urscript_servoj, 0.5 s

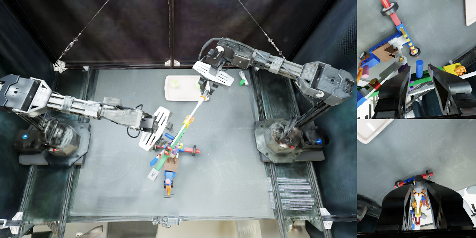R joints -31 -1 6 14 84 92, 129 -130 224, -19 12 -98, -55 -83 1, 14. L joints -9 5 8 13 58 -161, -31 14 191, 14 -36 -92, 82 -48 31, 30. Camera -319 -5 974, 41 -2 -91, -2 -100 2
servoj([-0.5397, -0.0215, 0.1036, 0.2392, 1.4678, 1.6138]) # right
rq_move(198) # right
servoj([-0.1495, 0.0841, 0.1334, 0.2311, 1.0158, -2.8180]) # left
rq_move(129) # left

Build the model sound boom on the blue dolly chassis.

servoj([-0.5397, -0.0184, 0.1005, 0.2376, 1.4694, 1.6139]) # right
rq_move(255) # right
servoj([-0.1575, 0.0266, 0.1236, 0.2247, 1.0856, -2.8092]) # left
rq_move(128) # left
